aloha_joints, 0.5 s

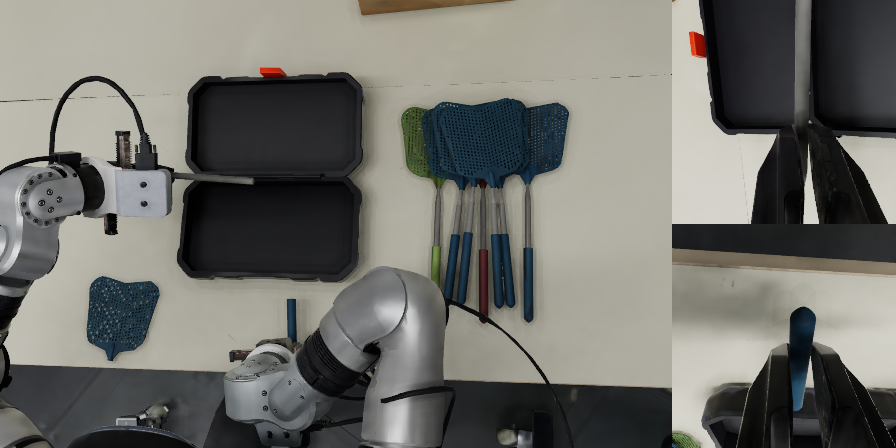R joints -99 -22 109 -40 -27 42 71, 171 3 40, 26 2 -96, -6 100 0, 12. L joints -75 65 -48 3 -9 23 -68, 371 135 163, 35 -40 -85, -91 9 -41, 7. Camera 145 -201 864, 22 17 -96, 2 -98 -17
[-1.302, 1.139, -0.832, 0.057, -0.158, 0.398, -1.186, 0.08, -1.721, -0.388, 1.909, -0.699, -0.471, 0.725, 1.233, 0.14]

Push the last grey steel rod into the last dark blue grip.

[-1.305, 1.118, -0.831, 0.091, -0.134, 0.349, -1.145, 0.00, -1.967, -0.596, 1.777, -0.699, -0.319, 0.308, 1.307, 0.00]
